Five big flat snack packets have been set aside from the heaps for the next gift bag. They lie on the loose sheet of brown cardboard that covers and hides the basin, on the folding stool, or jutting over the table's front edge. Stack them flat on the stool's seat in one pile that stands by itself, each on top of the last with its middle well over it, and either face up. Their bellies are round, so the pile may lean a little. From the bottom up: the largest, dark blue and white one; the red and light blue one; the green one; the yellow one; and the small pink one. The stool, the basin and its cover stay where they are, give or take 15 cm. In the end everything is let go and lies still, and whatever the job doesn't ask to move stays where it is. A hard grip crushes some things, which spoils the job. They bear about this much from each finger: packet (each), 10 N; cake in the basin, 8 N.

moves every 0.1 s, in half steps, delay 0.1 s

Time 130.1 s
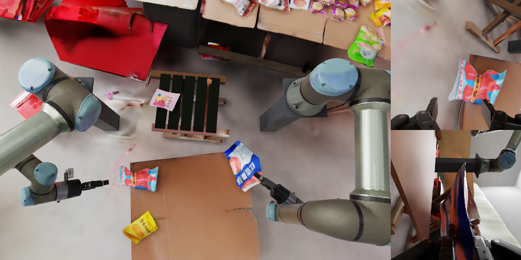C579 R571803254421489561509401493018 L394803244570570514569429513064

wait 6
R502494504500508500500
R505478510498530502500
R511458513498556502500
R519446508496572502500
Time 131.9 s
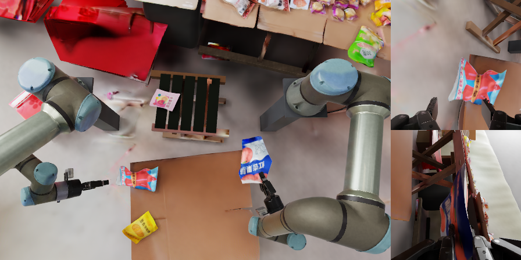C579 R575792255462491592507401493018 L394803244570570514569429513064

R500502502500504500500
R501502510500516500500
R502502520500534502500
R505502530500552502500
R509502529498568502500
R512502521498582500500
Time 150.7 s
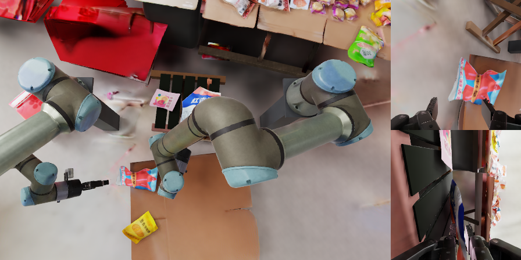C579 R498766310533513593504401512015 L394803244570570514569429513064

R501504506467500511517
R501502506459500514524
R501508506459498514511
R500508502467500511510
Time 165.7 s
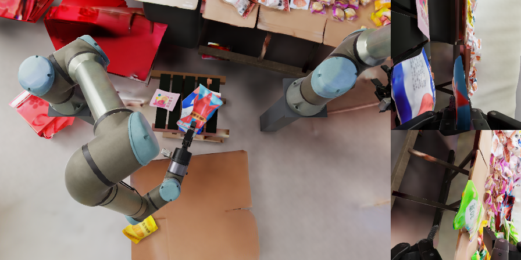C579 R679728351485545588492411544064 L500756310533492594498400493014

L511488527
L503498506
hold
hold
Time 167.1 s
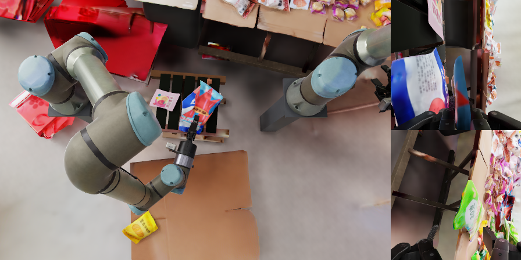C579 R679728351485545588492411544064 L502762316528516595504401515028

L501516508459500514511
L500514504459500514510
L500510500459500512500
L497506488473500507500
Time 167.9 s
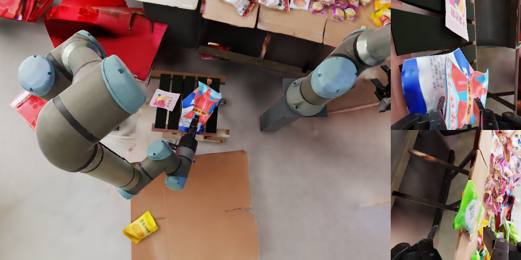C579 R679728351485545588492411544064 L501765312525547584514412545042

L489508469
L492506479
L494506480
L494506479
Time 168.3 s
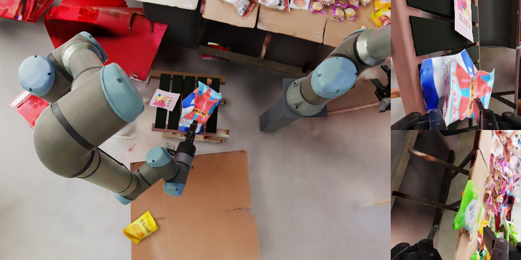C579 R679728351485545588492411544064 L500766308525547584514412545042

L491508469
L489508469
L489508469
L489508471
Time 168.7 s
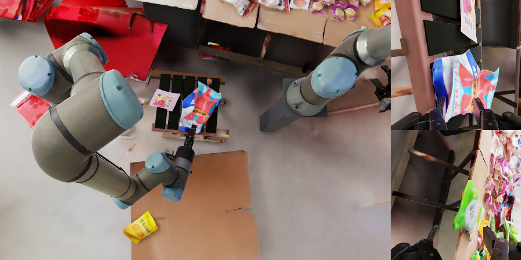C579 R679728351485545588492411544064 L498767302525547584514412545042

L494506480
L495492488502500500522
L497480492502500500522
L497470488500500500520
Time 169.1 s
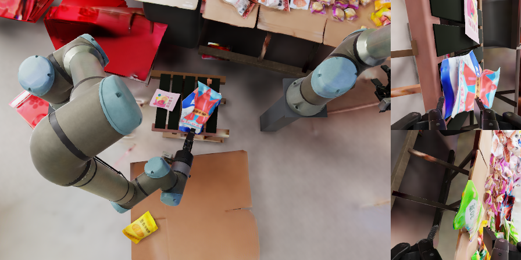C579 R679728351485545588492411544064 L497766299525546585514411544056

L499472488498500500507
L497472488
L495472490
L495468490
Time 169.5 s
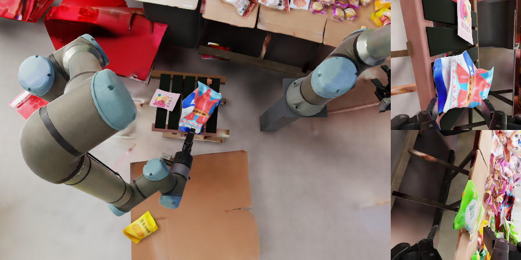C579 R679728351485545588492411544064 L496761297525547585514412545063

L497468490
L497478492
L497480492
L497476490
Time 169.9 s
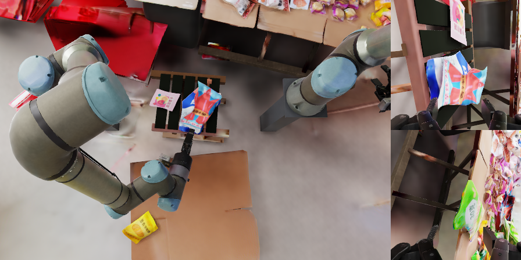C579 R679728351485545588492411544064 L496757296525547585514412545063

L499468488
L499468488
L499480492
L499490494
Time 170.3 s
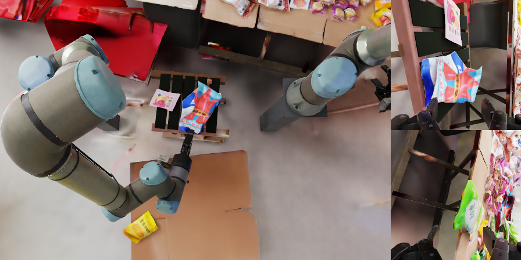C579 R679728351485545588492411544064 L496751294525547585514412545063

hold
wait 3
L498504484500502500500
L494520442500512500500
L482542381498526502500
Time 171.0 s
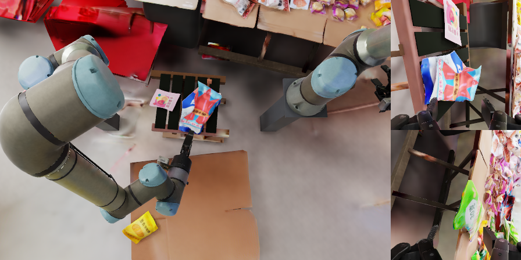C579 R679728351485545588492411544064 L495752290527547584514412545063

L462566321496542502500
L436584275496552502500
L401600247496562502500
L361612234496568504500
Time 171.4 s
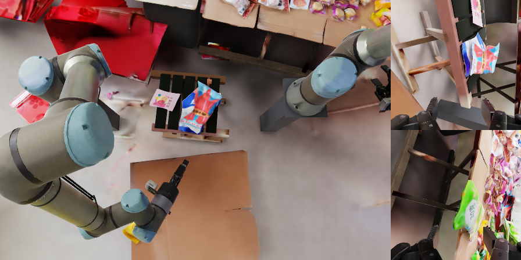C579 R679728351485545588492411544064 L485766252550550571529413541063

L399574333498544504500
L376578339498546504500
L339590331498552502500
L353580352498546502500
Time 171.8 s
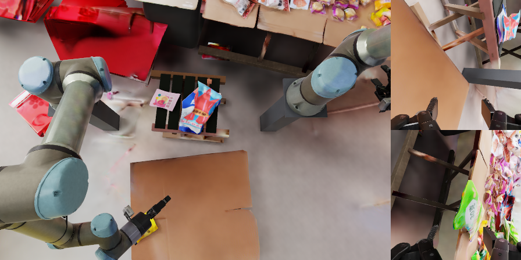C579 R679728351485545588492411544064 L459782216570553548544415530063

L347578378500544502500
L326584385500548502500
L266606364500560504500
L298588407500550502500
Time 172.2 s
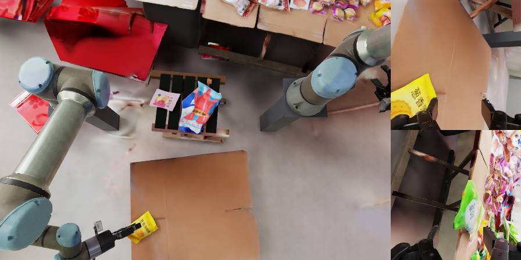C579 R679728351485545588492411544064 L426797193580554524552416516063

L341568441500538502500
L403544469500524500500
L459522490500510500500
L492508499
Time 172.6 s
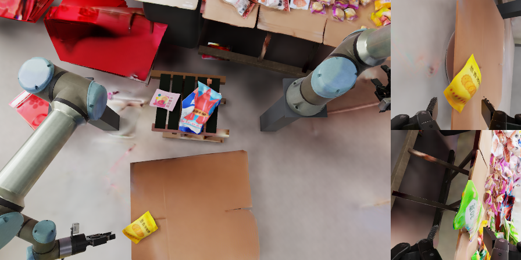C579 R679728351485545588492411544064 L404806184583555510555417506063

L502504502
L502504504
L502504504
hold
hold
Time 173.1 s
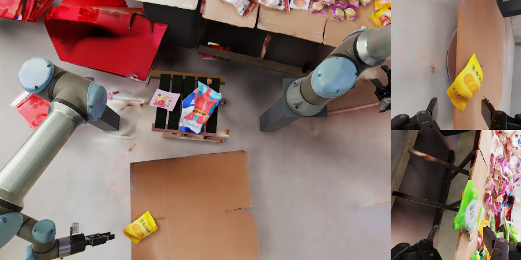C579 R679728351485545588492411544064 L405806185583555509555416506063

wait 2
R498510518508498501500
R488528563524498504500
R480540602539498506500
R475534597535500509500
R487516550519500504500
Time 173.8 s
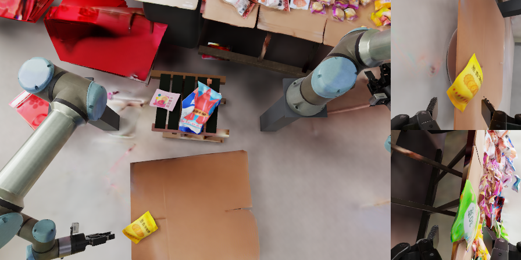C579 R676734365483527595495404526064 L405806185583555509555416506063

R495504513
hold
hold
hold
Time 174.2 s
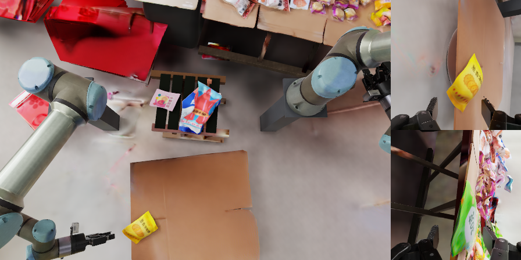C579 R676734367483525595496403524064 L405806185583555510555416506063

R498500504512500503472
R499498508527500505472
R499498512535500507473
R499496512535500507490
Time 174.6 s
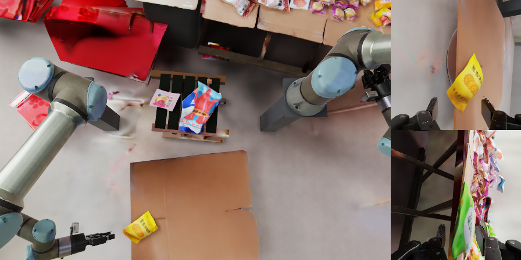C579 R675734368482512598498401512036 L405806185583555509555416506063

R499498510520500504500
R499500506510500501500
R500500504500500500478
R500500502500500500478
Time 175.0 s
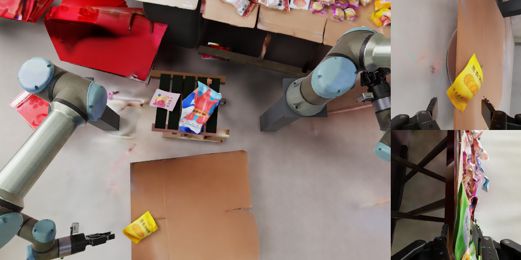C579 R675734369482502598500400502036 L405806185583555509555416506063

R500500502500500500479
hold
hold
hold
